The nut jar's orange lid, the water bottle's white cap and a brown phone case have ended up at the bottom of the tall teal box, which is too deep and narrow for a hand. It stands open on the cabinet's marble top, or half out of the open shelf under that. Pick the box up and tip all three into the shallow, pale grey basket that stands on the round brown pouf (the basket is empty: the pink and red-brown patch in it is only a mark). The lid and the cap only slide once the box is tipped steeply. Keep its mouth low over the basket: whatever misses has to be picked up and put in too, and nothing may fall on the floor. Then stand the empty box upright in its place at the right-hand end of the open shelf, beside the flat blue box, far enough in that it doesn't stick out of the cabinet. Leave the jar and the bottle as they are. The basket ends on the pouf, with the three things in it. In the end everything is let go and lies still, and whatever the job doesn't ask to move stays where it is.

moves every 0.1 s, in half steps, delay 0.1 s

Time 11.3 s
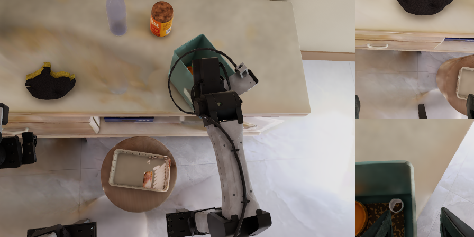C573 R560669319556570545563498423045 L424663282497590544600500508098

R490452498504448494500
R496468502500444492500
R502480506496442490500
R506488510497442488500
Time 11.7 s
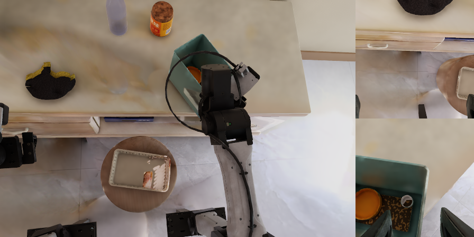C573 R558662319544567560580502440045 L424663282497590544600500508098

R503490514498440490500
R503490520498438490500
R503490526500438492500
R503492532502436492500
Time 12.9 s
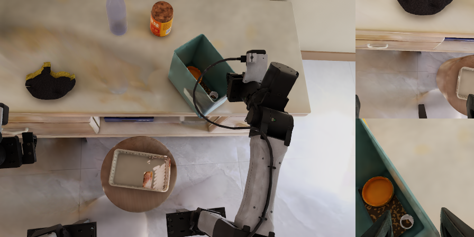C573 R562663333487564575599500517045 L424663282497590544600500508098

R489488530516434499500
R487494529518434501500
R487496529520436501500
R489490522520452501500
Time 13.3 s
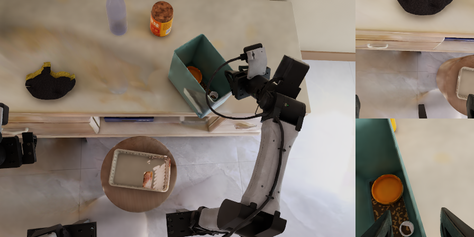C573 R560666337465563569590502544045 L424663282497590544600500508098

R491490520518466499500
R493486516516478499500
R497492516514486499500
R499498518510488500500
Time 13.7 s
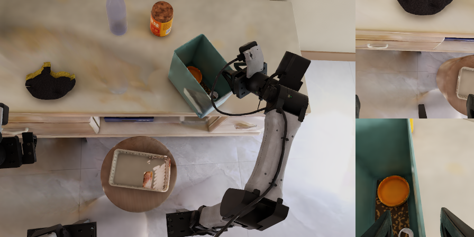C573 R558667338454560565582500558045 L424663282497590544600500508098

R499504518510490500500
R499510518508490502500
R501510516506492502500
R501514512502492502500
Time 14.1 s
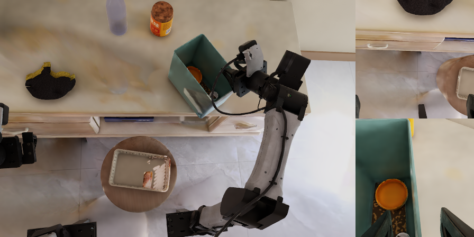C573 R558666340453558566580497560045 L424663282497590544600500508098

R504512510502494502500
R504508510504494502500
R502504508504494502500
R502504508504494502500
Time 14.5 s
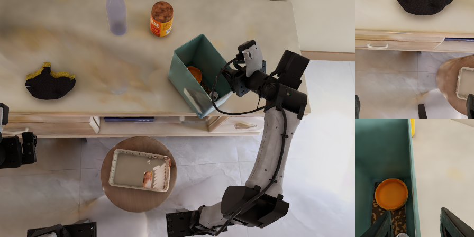C573 R558667340452559565580498560045 L424663282497590544600500508098

R504504508
R502500506
R502496504
R502494502
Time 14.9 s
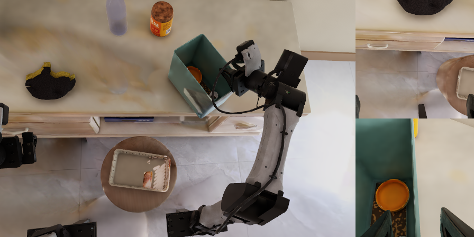C573 R557669341449558564578498563045 L424663282497590544600500508098

R504496500
R504496500
R504496500
R504496500
R504496500
R504496500
R502496500
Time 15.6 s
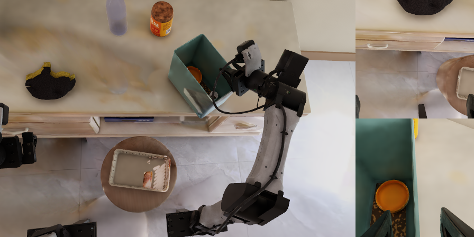C573 R557669341449557564578498563045 L424663282497590544600500508098

R500496500
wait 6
R500498500500502500460
R500498500500502500460
R500498500500500500480
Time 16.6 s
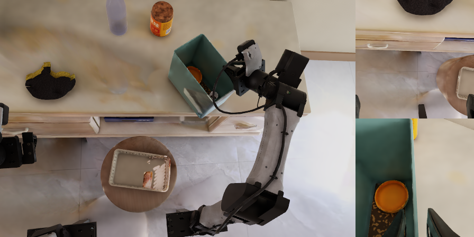C573 R557668341449557565578498563012 L424663282497590544600500508098

hold
hold
hold
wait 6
R498488496502500502498
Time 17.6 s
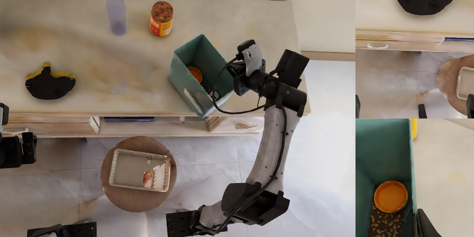C573 R558668341450557565578497563003 L424663282497590544600500508098

R500474492504500502498
R499456484506500504498
R499438478510500506498
R497418472514498507498
R494396464518496509498
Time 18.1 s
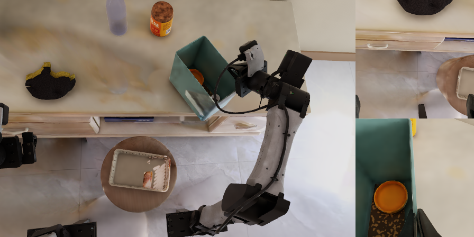C573 R559667339451559564579500561003 L424663282497590544600500508098

R487402471520494507498
R483420479522494507498
R477436483520492507498
R475442483518492509498
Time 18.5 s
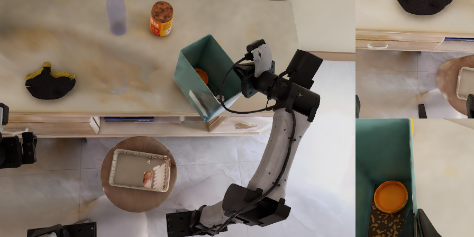C573 R561662337452559565580499560003 L424663282497590544600500508098

R475442483518492509498
R475442483518492509498
R477446485516492509498
R481462487510492508498
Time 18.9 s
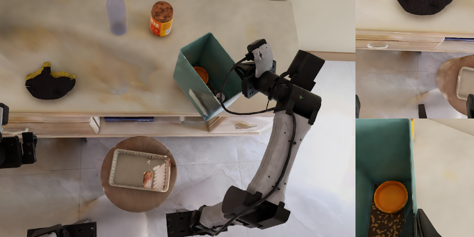C573 R560658336452556567580497560003 L424663282497590544600500508098

R488484495504496508498
R496496502
hold
R502502502
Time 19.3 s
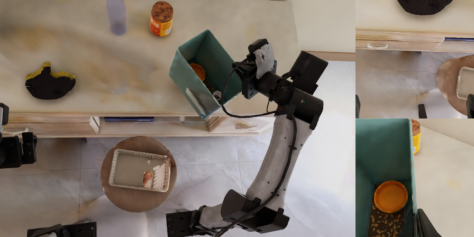C573 R558654335448552567578497563003 L424663282497590544600500508098

R504502502
R502504502
R502502502
R500502502
R500502502
R496500490498502498498 L508524502496496490460
R491498478496506498498 L516546507491490480460
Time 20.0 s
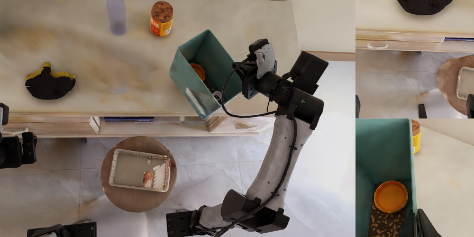C573 R558654335448552568578498562003 L424663282497590543600499508087

R478496457488514497498 L526568507487484467460
R467498438482520497498 L534574509486480461460
R470504449484518497498 L528556509489484468460
R462514446480520499498 L532556509490482466472
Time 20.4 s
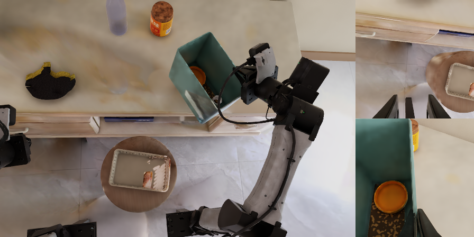C573 R556651329453554570582498557003 L426674282506593536598488515019

R464524444474524501498 L536562510488480463489
R476530459474522499498 L530552505489482468500
R474526453476524499498 L534554505488482465500
R472526447474528499498 L538560506488480463500
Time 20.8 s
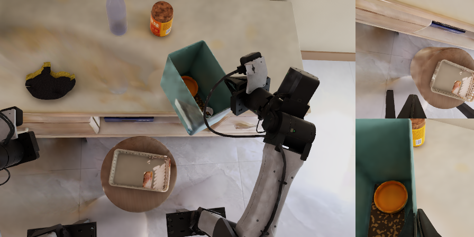C573 R550649321458558570586503550003 L429683283517594531593475525000

R480530457476522497498 L532548503489484469500
R476524451476524499498 L536554502486480465500
R476528449476528497498 L542558506486478463500
R467534436470532499498 L548572502480476457500
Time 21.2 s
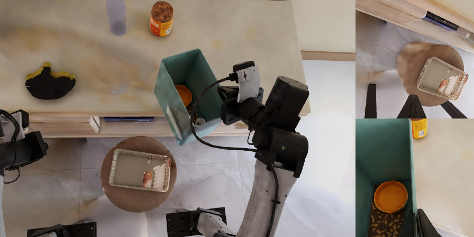C573 R544648313463563568590508542003 L433692283528592527586464535000

R467530432472536501498 L552574500476474453500
R471530437472538501498 L556570500476474453500
R475536439472542501498 L556566500476474453500
R476546445472542499498 L558564499474474453500
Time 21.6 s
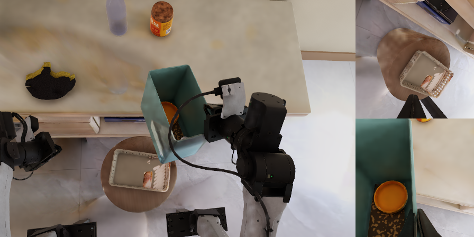C573 R535648301467569565594515532003 L438706283543588521572453551000

R480552451474544499498 L558562499474474451500
R482558455476546499498 L558560497474474451500
R484560459478548499498 L558556495472474451500
R484564463480550499498 L558552495472474453500
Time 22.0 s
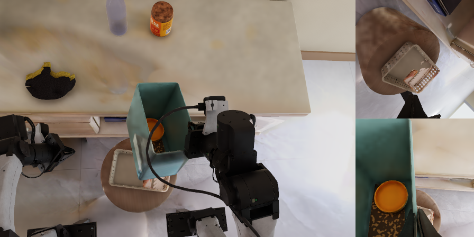C573 R526653290471574560596523518003 L444719283558580517554447565000

R486566465482552497498 L556550492472474453500
R487568469484552499498 L556546490470474453500
R487566473488552499498 L554542490468474451500
R487566475492552500498 L554538490468476451500
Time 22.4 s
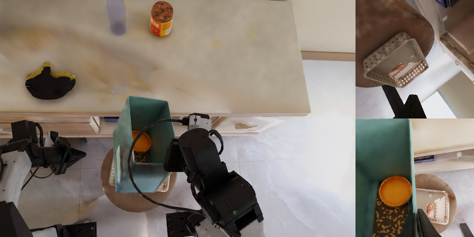C573 R518661281475580555596529502004 L451729282571568516534447578000

R483562477496552502498 L552534490466476450500
R483562481500550504498 L552530490466476450500
R481558485504550506498 L550526492464476450500
R479556485504548506498 L548522492464478452500
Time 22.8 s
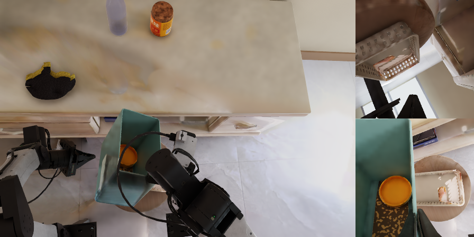C573 R510671272477584550593535485003 L457738281582555516514454588000

R479556483504546508498 L546518494464480452500
R490542498508540504498 L536506496470486461500
R492540500510538502498 L534502498472488463500
R492538502512534501498 L532500503477490467500
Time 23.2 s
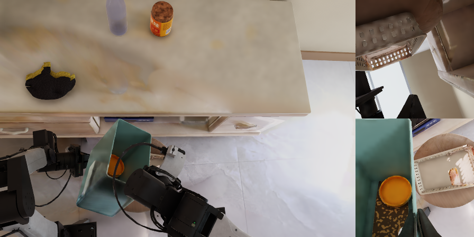C573 R504680265476585546586540470003 L462744281589542517498467594000

R490538502512530501498 L532502503477492467500
R496534508514526497498 L526498499477492471500
R499530514516524495498 L524496501481494473500
R501526518518522493498 L522494503485496477500
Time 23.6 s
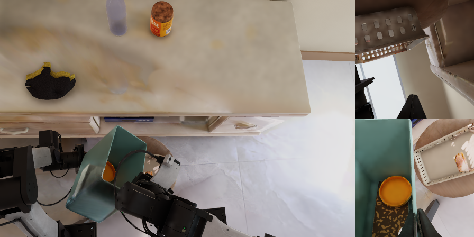C573 R500684260474586544581544461003 L466746282593533517491474596000

R503526522520522491498 L522494501485498477500
R503524524523520489498 L518494503487498481500
R505522526523518489498 L516492507491500482500
R507520526523516489498 L514492509493500484500
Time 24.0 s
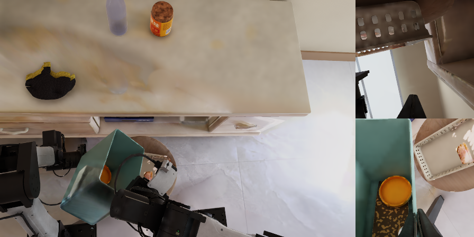C573 R497687257474586543577546455003 L468747282595528517488481597000

R507518526525516489498 L514494511495500484500
R507518526525514489498 L513492513495500486500
R509516530525512487498 L510490510497500488500
R512512535527512485498 L508490510496500490500
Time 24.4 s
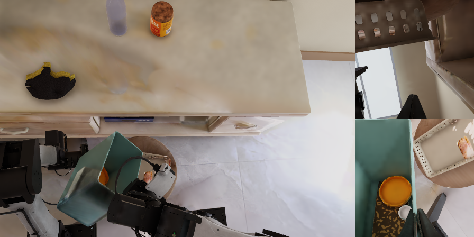C573 R496689255473587542574547452003 L470748282596524516488484598000

R514510537527510483498 L506490510498500492500
R514508537527508483498 L506492508500500492500
R514508537527508483498 L504492508500500492500
R514506537529508485498 L504492506500500492500
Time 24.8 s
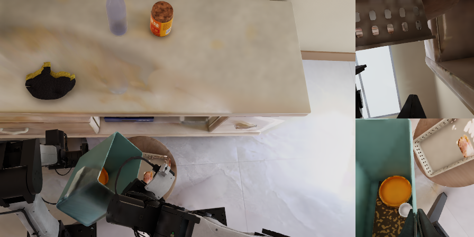C573 R496690255474587542574546451003 L470747282596523516487485598000

R516504535527508485498 L504494504500500494500
R516496535525508489498 L504496502
R515490533522508493498
R513490529520506495498
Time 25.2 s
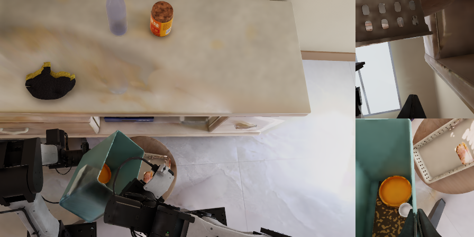C573 R496692257477586546575545453003 L471747283597521516487485598000

R509490522516504495498
R507490516512504497498
R506492510508502498498
R504494506
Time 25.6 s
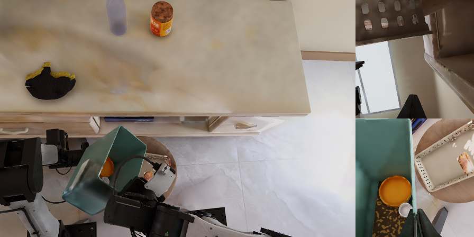C573 R497691259480583552575547454003 L471746283597520516487486598000

R502496502
hold
hold
hold
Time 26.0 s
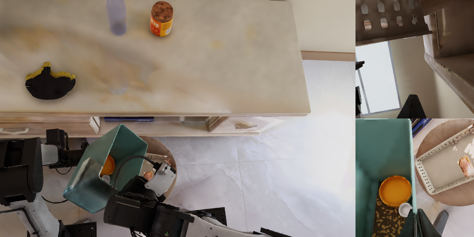C573 R498690260481582553576547455003 L471746283597520516487485598000

R488514499486502503498 L494506494500500498500
R474530501472502507498 L490510490500498494500
R466546495456502508498 L489510487504498490500
R469552487446500510498 L486504489509496488500
R475552477441500511498 L482502491513494487500
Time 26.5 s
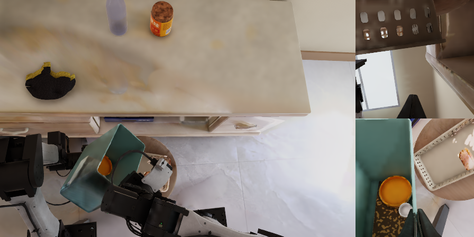C573 R495695261481587545574543447003 L471749280597518515487489599000

R475548475439500517498 L480502491513492487500
R481546471437502521498 L483502485513492487500
R489548468435502523498 L485500483515492489500
R496552458433504525498 L487498477515492489500
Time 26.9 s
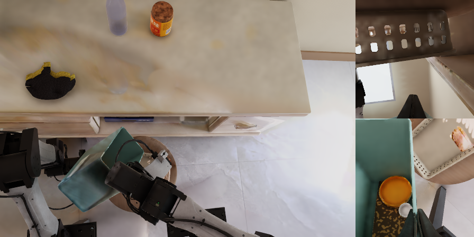C573 R495700262477594527566535434003 L469752277598514517484493598000

R500554452431504527498 L489496473510492490500
R502558446431504527498 L489494471508494492500
R507558440431504529498 L489490469502494494500
R507562434432504533498 L487488467500494494500
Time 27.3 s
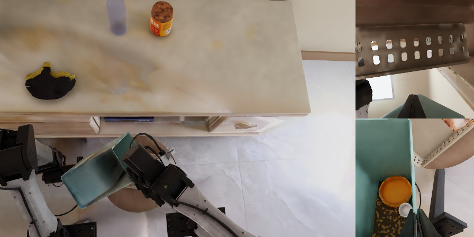C573 R497706262468594509556526421003 L467755270598513517484496599000

R507566430432506535498 L485488467494494496500
R505568424432506537498 L486492465492496500500
R503568422434506537498 L486494465488496501500
R501560422436506539498 L487486467484498501500
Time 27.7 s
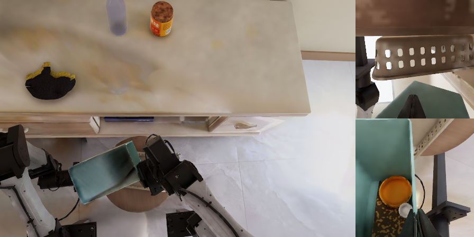C573 R500715260453588495543518412004 L463758265597517515485497599000

R501552424436506541498 L491480470480498501500
R501536432440506541498 L495466484482498501500
R499522440444506544498 L498456498484498503500
R500508450452506546498 L503442514488498505500
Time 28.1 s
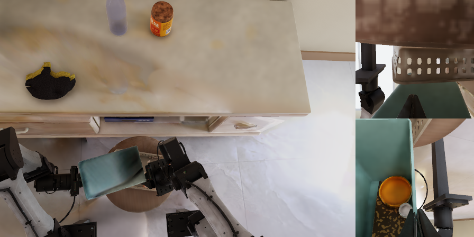C573 R502723257439578486531508405004 L460760261596525510489504599000

R506500454458506548498 L511436521490498506500
R512494456462506550498 L525432523490500506500
R514492459466506553498 L531430525492502504500
R514488463472506555498 L537428526494502504500
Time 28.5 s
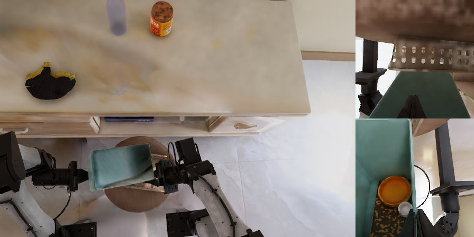C573 R506725257426565486520501402004 L460755264594535505493506600000

R514484463476506555498 L541426526494502504500
R512484462481508557498 L545424526496502504500
R509484466487510558498 L547422528500502502500
R505484468491510560498 L545422528502502502500
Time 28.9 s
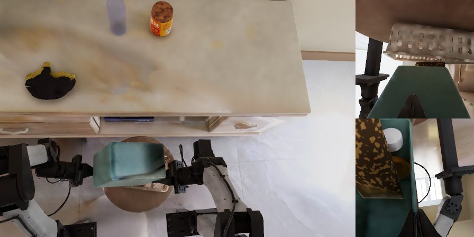C573 R512727257415551487511493401003 L463749266589546497498510599000

R501486472497510558498 L545424530504504502500
R495484476506510556498 L543428530504504502500
R493482480512512551498 L543430532506506500500
R493482486516512545498 L543436526506506500500
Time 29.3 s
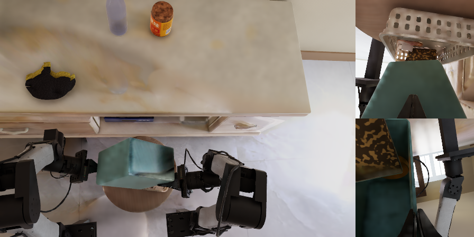C573 R515729254406532489507486401004 L466743269583555493501512599000

R496484492516512539498 L539442520504506502500
R498486494515510533498 L536450510502506504500
R500490498515508529498 L530456505502506508500
R502490498513506525497 L524462499502504510500
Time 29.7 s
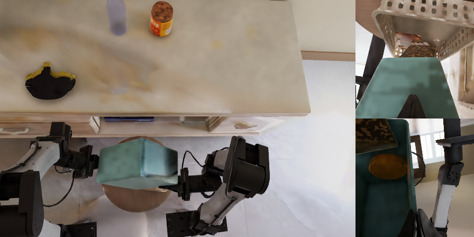C573 R515729253402516492506489401004 L469739271580559490503514599000

R502492500509504522497 L518466497499504512500
R496490500507500518497 L508470492497502512500
R490488500503498514497 L498472492497500512500
R478480501502496510498 L484468491497496512500
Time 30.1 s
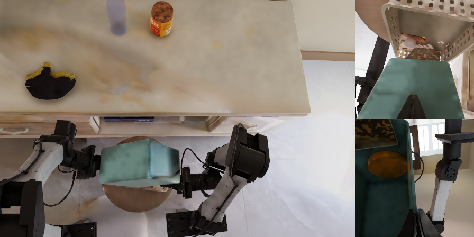C573 R516730254401509491509495400004 L470736269575565486503517598000

R468474501498494508498 L474466493497494514500
R460468502496494508498 L468460497499492512500
R458464504496494506498 L466456500500492510500
R456460506498492502498 L464456500502490508500
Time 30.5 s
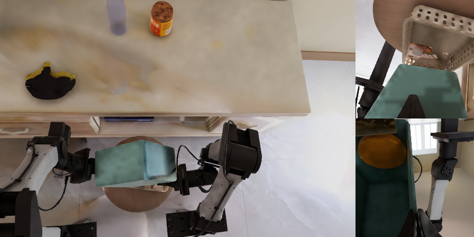C573 R513729256401507484515498401004 L464734265569571484498525597000

R454458504498492498498 L464456500502490506500
R454458502494490496498 L466458500504490504500
R456462500492490496498 L470460501504490504500
R462466496488492491498 L480470503508490494500
